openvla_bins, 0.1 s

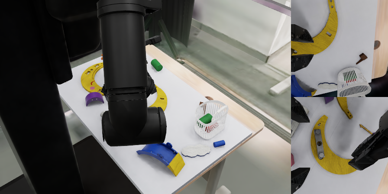R -55 49 1163, 14 39 91, 93 27 -26, 102. L 25 -27 1233, 44 86 26, 32 12 -94, 30. Camera 898, 0 -73 -68

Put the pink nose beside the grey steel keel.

127 130 126 125 131 136 241 120 120 132 135 127 126 123
